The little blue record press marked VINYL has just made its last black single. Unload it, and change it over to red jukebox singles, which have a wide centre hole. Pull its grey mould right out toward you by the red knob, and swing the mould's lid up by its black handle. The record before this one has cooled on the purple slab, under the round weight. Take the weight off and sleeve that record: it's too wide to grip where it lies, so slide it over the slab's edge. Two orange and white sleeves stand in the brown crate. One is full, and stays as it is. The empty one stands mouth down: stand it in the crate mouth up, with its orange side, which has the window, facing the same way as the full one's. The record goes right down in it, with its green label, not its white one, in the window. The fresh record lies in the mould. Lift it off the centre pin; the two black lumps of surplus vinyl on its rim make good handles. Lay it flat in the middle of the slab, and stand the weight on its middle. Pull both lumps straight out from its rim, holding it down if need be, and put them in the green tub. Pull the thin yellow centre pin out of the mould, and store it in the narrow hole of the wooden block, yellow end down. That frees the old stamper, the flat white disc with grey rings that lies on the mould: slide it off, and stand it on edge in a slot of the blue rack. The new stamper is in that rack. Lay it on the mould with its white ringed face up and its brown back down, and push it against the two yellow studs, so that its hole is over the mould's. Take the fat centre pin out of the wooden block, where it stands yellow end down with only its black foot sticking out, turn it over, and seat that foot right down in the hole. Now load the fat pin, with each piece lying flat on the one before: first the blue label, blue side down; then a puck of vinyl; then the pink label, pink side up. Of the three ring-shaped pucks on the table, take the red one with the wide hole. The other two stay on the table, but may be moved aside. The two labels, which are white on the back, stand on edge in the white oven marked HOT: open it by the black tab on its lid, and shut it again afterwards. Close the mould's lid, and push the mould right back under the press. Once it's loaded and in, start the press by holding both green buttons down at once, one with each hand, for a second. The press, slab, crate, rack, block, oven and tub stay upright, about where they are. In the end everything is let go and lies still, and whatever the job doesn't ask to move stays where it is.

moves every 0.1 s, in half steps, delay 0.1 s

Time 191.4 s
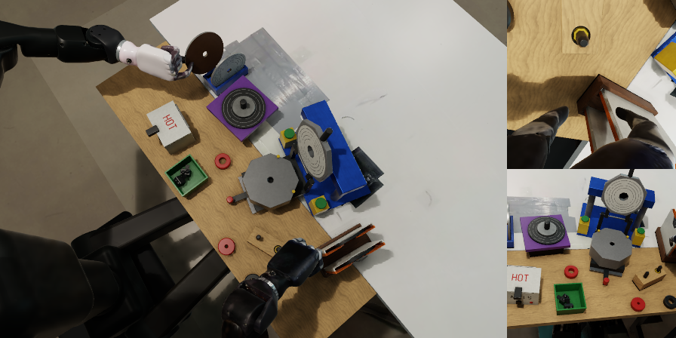C574 R523705255528596505543483588044e486679179 L457704382577536553556501417006e359659364

L528504503519500504500e516516496
L526508504519500504500e514520497
L522508502512498503500
L516514500510498506500
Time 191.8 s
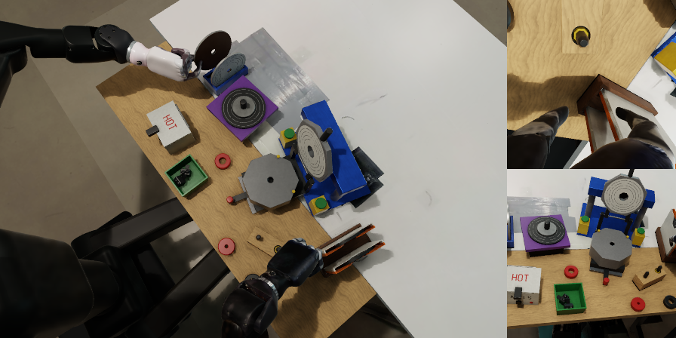C574 R523705255528596505543483588044e486679179 L461705383576530558557513419006e363660364

L515512502510500506500
L518508501511500504500
L518506501512498503500
L517508499511500504500e511512497
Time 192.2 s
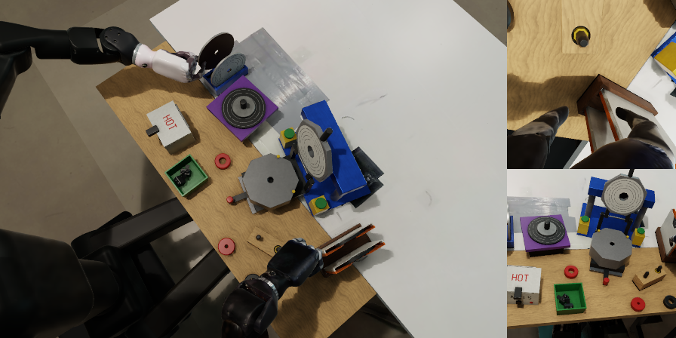C574 R523705255528596505543483588044e486679179 L463707384574528561557521421006e365661364

L512504496505502503500e507512497
L508500495
L504502498
L502504497
